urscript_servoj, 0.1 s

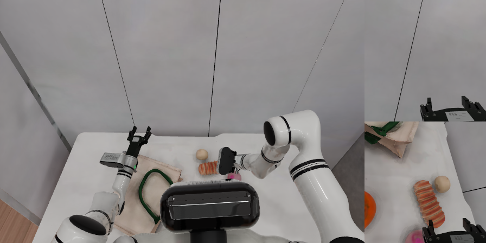R joints 103 94 -51 85 155 27 -223, 464 -117 110, 53 24 -82, 85 -16 50, 63. L joints -36 -117 163 1 -82 72 -31, 548 256 219, 97 -20 17, -24 -94 24, 63. Camera -98 36 986, 67 4 -74, 3 -100 -3
servoj([1.7983, 1.6449, -0.8903, 1.4757, 2.6978, 0.4760, -3.8981]) # right
rq_move(0) # right
servoj([-0.6289, -2.0354, 2.8457, 0.0138, -1.4390, 1.2531, -0.5369]) # left
rq_move(0) # left

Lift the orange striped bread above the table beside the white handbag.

servoj([1.8716, 1.6212, -0.8383, 1.3908, 2.5549, 0.1950, -3.9115]) # right
